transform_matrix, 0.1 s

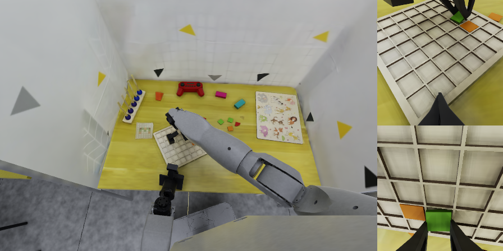R 516 -85 26, -11 -30 -95, 98 13 -15, 24. L 389 38 23, 74 -43 -51, -50 -86 -1, 0. Base. Head -17 64. Camera 178 37 886, 42 -13 -90, -31 -95 -1
right matrix: -0.173 0.979 -0.107 0.516 0.944 0.134 -0.302 -0.085 -0.281 -0.153 -0.947 0.026; gripper: 0.024
left matrix: 0.439 -0.503 0.745 0.389 -0.264 -0.864 -0.428 0.038 0.859 -0.009 -0.512 0.023; gripper: 0.000
base: 0.000 0.000 0.000
head: -0.305 1.125

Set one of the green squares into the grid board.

right matrix: -0.172 0.979 -0.113 0.516 0.943 0.131 -0.305 -0.086 -0.284 -0.159 -0.946 0.025; gripper: 0.023
left matrix: 0.461 -0.499 0.734 0.386 -0.272 -0.866 -0.419 0.040 0.844 -0.006 -0.536 0.020
